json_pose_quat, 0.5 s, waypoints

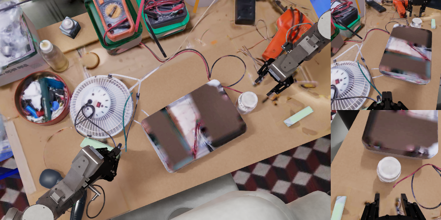R 278 -361 75, -16 56 -81, 96 26 -1, 40. L 268 78 163, 31 -76 -58, -93 -38 0, 0. Camera 139 5 1097, 18 -8 -98, -41 -91 0
{"right": {"position": [0.278, -0.361, 0.075], "rotation": [0.245, -0.580, -0.756, -0.180], "gripper": 0.040}, "left": {"position": [0.268, 0.078, 0.163], "rotation": [0.257, 0.737, -0.495, 0.382], "gripper": 0.000}}

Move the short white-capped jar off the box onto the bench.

{"right": {"position": [0.262, -0.300, 0.054], "rotation": [0.244, -0.575, -0.757, -0.191], "gripper": 0.070}, "left": {"position": [0.268, 0.078, 0.162], "rotation": [0.256, 0.738, -0.495, 0.382]}}
